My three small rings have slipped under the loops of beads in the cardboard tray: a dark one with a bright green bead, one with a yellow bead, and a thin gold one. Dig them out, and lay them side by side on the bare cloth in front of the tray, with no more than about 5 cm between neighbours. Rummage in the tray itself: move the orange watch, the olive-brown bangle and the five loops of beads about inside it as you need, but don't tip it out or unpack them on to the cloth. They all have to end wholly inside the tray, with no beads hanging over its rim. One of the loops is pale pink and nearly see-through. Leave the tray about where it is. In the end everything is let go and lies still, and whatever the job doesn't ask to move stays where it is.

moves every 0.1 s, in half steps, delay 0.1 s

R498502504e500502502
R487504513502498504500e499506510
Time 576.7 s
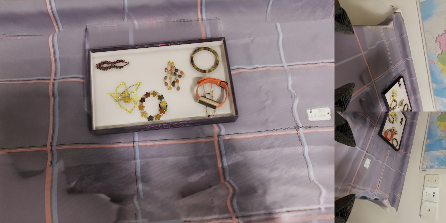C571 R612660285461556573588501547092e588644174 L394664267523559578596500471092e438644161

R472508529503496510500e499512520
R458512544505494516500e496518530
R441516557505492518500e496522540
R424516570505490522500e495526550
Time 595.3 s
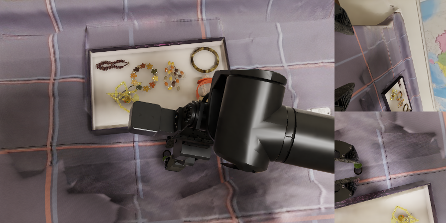C571 R500714299470595503510500599031e587628267 L394664267523559578596500471092e438644161

R498488498
R500480498500500502500
R496462508
R489448515
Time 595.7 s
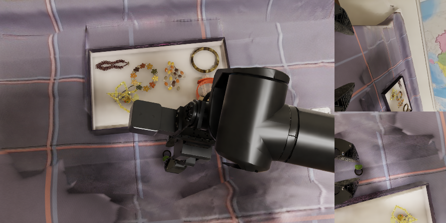C571 R500711298469595502510501599032e587627268 L394664267523559578596500471092e438644161

R487460513e493476522
R490482507e495482514
R502498504
R502500504
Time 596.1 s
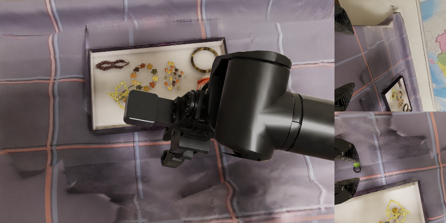C571 R499706299469595503510500599032e587624270 L394664267523559578596500471092e438644161

hold
hold
R500480500
R500460500
R496466504
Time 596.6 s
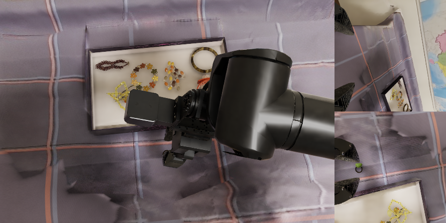C571 R499704299469595502510501599032e587624271 L394664267523559578596500471092e438644161

R498486506
hold
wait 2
R494502504500502500500e494500502
R475508515500508504500e484500505
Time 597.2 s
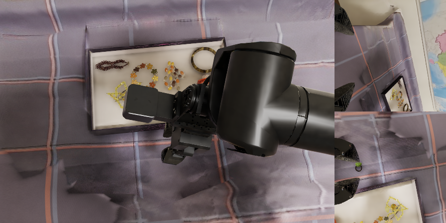C571 R499701300469595503511500599032e586623272 L394664267523559578596500471092e438644161

R450512531501514510500e470500508
R433516546503522512500e459498512
R429518558503530512500e451498513
R432514566503536512500e447496513
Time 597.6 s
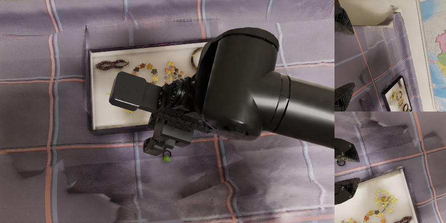C571 R486704308462592510526500597032e579623273 L394664267523559578596500471092e438644161

R444512571503540510500e449496511
R460510568504538506500e454494508
R475508555502532504500e462496506
R486506535500522502500e476496503
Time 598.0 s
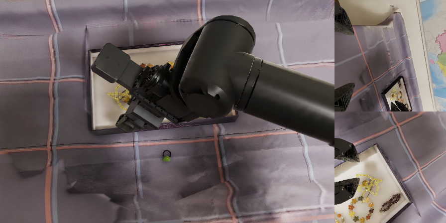C571 R477706322461589523551500586032e571622275 L394664267523559578596500471092e438644161

R495504516500510500500e490498501
R498500504
hold
hold
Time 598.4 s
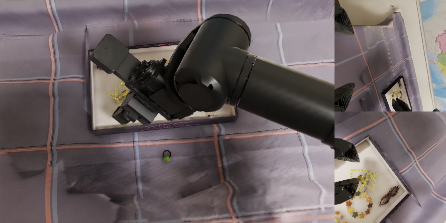C571 R477706323462589524554500584032e569622275 L394664267523559578596500471092e438644161

hold
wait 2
R496508500500498500486
R494518500500498500486
R498526500500500500489
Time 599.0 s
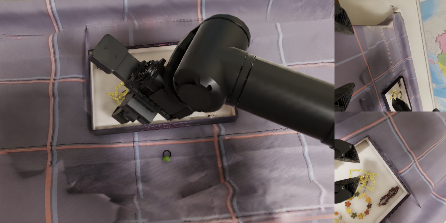C571 R476707324462589524554500584022e568622275 L394664267523559578596500471092e438644161

R498528500
R500530496
R500524494
R502518496
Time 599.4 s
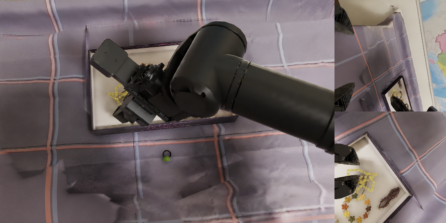C571 R476712324462589525554500584019e567623275 L394664267523559578596500471092e438644161

R500514496
R500510496
R500510494
R500508496500498500482
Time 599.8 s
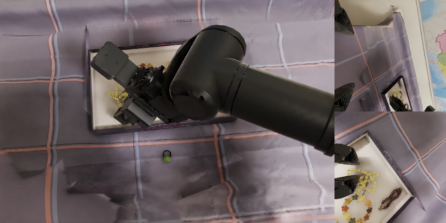C571 R476713324462589525554500584019e567623274 L394664267523559578596500471092e438644161

R500506496500498500482
R502504498500500500489
hold
hold
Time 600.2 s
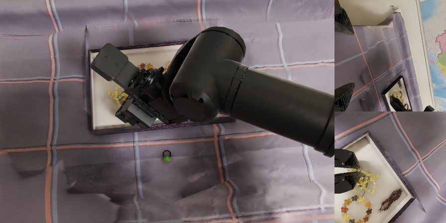C571 R476714324461589525553500585005e567624274 L394664267523559578596500471092e438644161

hold
R502492498
R502480498
R498460502e509478513
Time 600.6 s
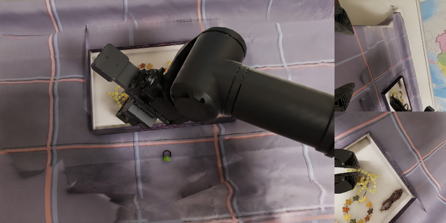C571 R476713323462589524554500584005e568623275 L394664267523559578596500471092e438644161

R498444506e511472517
R499432510
R500428506
R513422511502500504496
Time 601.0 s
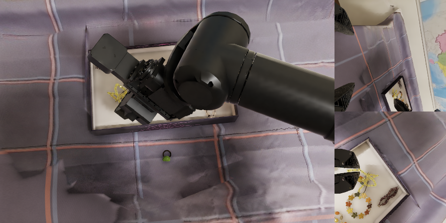C571 R476701323462589524554500584005e571619277 L394664267523559578596500471092e438644161

R533422516504500506496
R547424519506500504496
R543424514506500504496
R539422516504500506496
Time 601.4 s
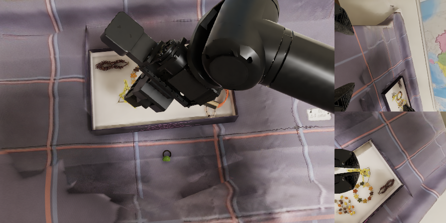C571 R483689325459588525554500584005e579615278 L394664267523559578596500471092e438644161

R543424516504500506496
R543422516506500504496
R543422514506500504496
R523450511
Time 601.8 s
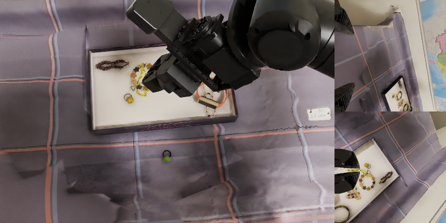C571 R493673327456586527553500585005e589610278 L394664267523559578596500471092e438644161

R508480508
R498498498
hold
R500522504496500498496e490506501
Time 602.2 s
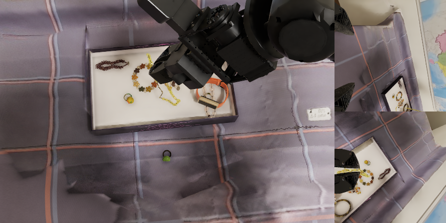C571 R494670328456585529554500584005e590609278 L394664267523559578596500471092e438644161

R505582514492504492496e468526500
R517650517487510483496e444548495
R530694498479510475496e430562490
R535684484481506475496e433556486
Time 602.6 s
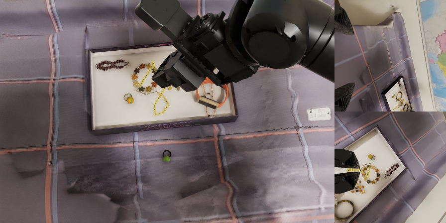C571 R498695332466591524558500582005e584614277 L394664267523559578596500471092e438644161

R527624479487502483496e455538488
R515556487494502492496e480518493
R504514496
R498502500
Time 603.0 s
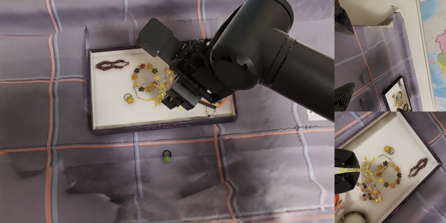C571 R501710329474595519558500581005e577620275 L394664267523559578596500471092e438644161

hold
hold
R500500500500500500528
R500498500500500500528
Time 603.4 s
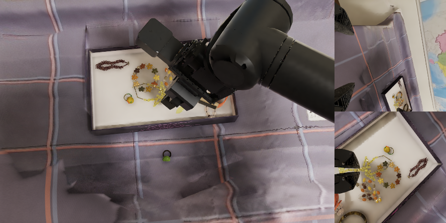C571 R501710329474595519559500581008e577620275 L394664267523559578596500471092e438644161

R500498500500500500523
R500498500500500500509
R500492500
R500488500
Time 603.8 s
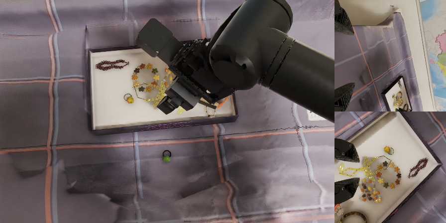C571 R501710329474595519558500581031e577620276 L394664267523559578596500471092e438644161

R500476504
R502468504e509478511
R502476506e507480510
R506490508
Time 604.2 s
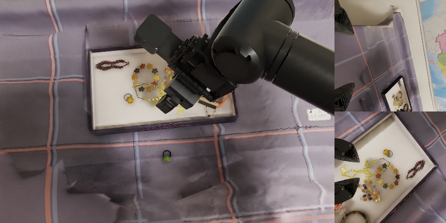C571 R500706328473595519559500581031e577619276 L394664267523559578596500471092e438644161

R504500502
hold
hold
R472500504502500504500e488500501
R407504509509500515500e458508502
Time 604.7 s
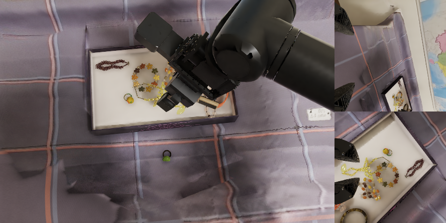C571 R499706330473594520559500581031e575618277 L394664267523559578596500471092e438644161

R358504504513498519500e432514498
R380506494509498515500e440512497
R446506493504500506500e472506497
R496508498
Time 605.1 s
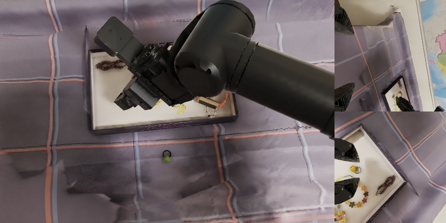C571 R477705330463589526558500581031e567619277 L394664267523559578596500471092e438644161

R502506498
R502504498
R502504498
hold
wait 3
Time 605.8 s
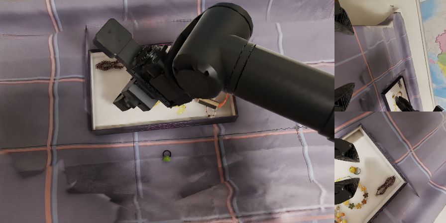C571 R478706330463589526559500581031e567620277 L394664267523559578596500471092e438644161

hold
R500510502
R502520502
R500528498
R498528498
R498524498
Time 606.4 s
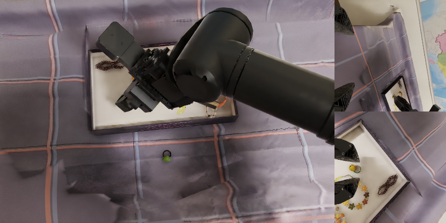C571 R478711331463589526559500581031e566621276 L394664267523559578596500471092e438644161

R498518498
R496514498
R498512498
R500508498
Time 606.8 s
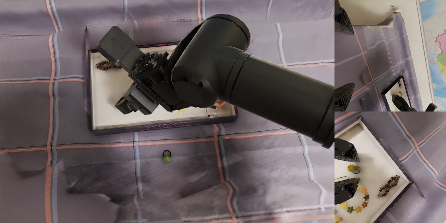C571 R478713331463589527559500581031e565621276 L394664267523559578596500471092e438644161

R502508498
R504506498502498498469
R504506496500498498469
R502504496500500500478
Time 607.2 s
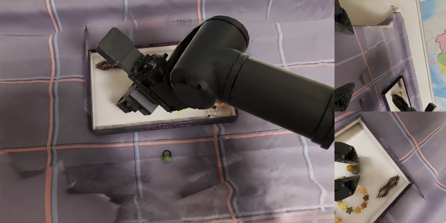C571 R478714331463589527558499581019e565622275 L394664267523559578596500471092e438644161

R500502496498500500487
R500502496498500500487
R500502496500500500487
R500492496
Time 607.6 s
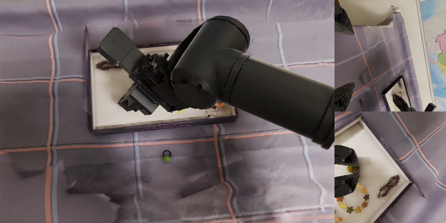C571 R478714331463589527559500581015e565622275 L394664267523559578596500471092e438644161

R500482496
R500460502
R498442506e515472517
R505426486e539476512
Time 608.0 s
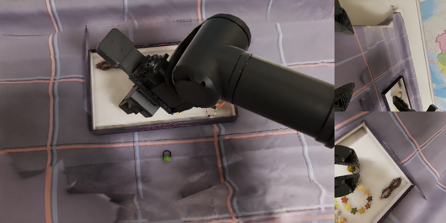C571 R478709329463590525559501581015e568621276 L394664267523559578596500471092e438644161

R520422463
R523422447
R519422443
R508452468
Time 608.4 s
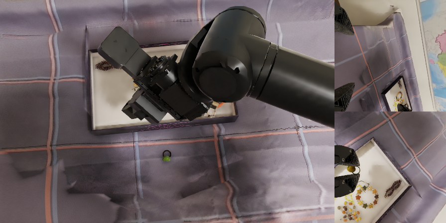C571 R483694319464590526559500581015e576619276 L394664267523559578596500471092e438644161

R500480494
R500496504
R500496506
R500496506
R500496506
R500496504
R500496504
R500498502
R498502500500496500490e500496502
R495514490502488500490e502490506
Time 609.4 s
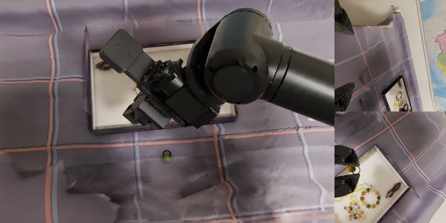C571 R483692318463589526558500582015e579619276 L394664267523559578596500471092e438644161

R493532478502480498490e504482508
R498550462502470494490e503476512
R509560450502462492490e505472514
R523568443501456490490e509470513
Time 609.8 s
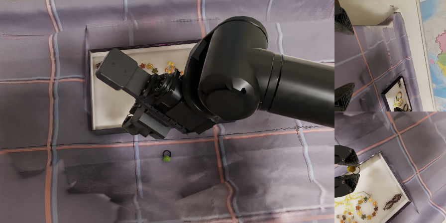C571 R481699312459589521544499590015e580615278 L394664267523559578596500471092e438644161

R539570440497456488490e511470513
R549562443495462488490e511472511
R549548453495470490490e512476507
R538530470496480492490e508484504
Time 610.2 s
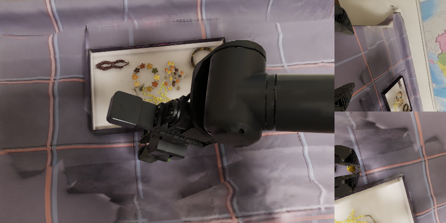C571 R489712299461592505514500599015e582610280 L394664267523559578596500471092e438644161

R519512489498492496490e504492502
R504502498
hold
hold
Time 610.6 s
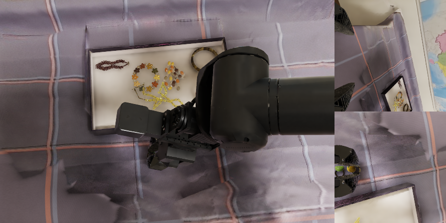C571 R491714298463593504510500599015e582609280 L394664267523559578596500471092e438644161

hold
R502500500500500500515
R500498500500500500515
R500498500500500500513
R500498500500500500506
R500492500
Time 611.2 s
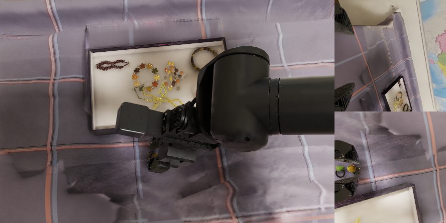C571 R491714298463593503510500599028e582608280 L394664267523559578596500471092e438644161

R502486500
R500472502
R500462502
R511450517
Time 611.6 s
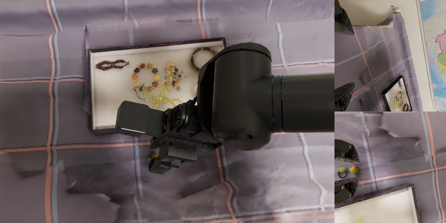C571 R492709297463593503510501599029e584606281 L394664267523559578596500471092e438644161

R524444531
R521464527
R505486512
hold
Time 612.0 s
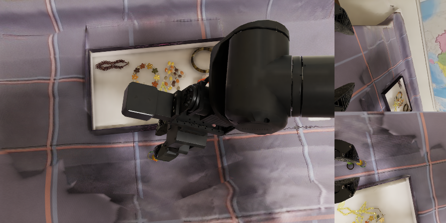C571 R495702301463593504510500599029e587601281 L394664267523559578596500471092e438644161

hold
hold
R526504531502510504500e526500491
R591508603501532514500e580496472
R662510657503550518500e619492450
